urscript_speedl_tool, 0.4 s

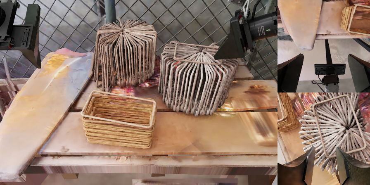R 228 322 514, -78 50 38, 47 8 88, 42. L -261 245 362, 3 88 47, 100 -2 -2, 87. Camera 559, -1 68 73, 100 2 0

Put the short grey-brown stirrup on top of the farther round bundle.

speedl(in_tool([0.000, 0.002, 0.008, 0.03, 0.04, -0.06]), a=5) # right
rq_move(134) # right
speedl(in_tool([0.000, 0.000, 0.000, 0.00, 0.00, 0.00]), a=5) # left
rq_move(0) # left
